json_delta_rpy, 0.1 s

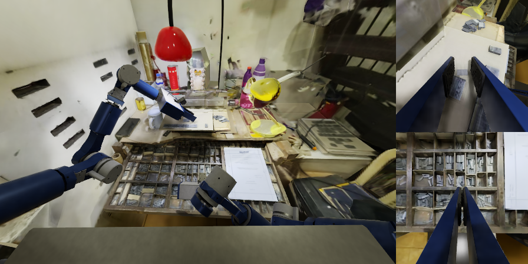R 397 -16 -47, 56 -3 -83, -5 -100 0, 1. L 639 29 143, 22 -70 -68, -94 -34 5, 26. Base. Head 0 42. Camera 113 -2 513, 75 0 -66, 0 -100 -1

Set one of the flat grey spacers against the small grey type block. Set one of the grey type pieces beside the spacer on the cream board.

{"right": {"grip": 0.00}, "left": {"grip": 0.39}}
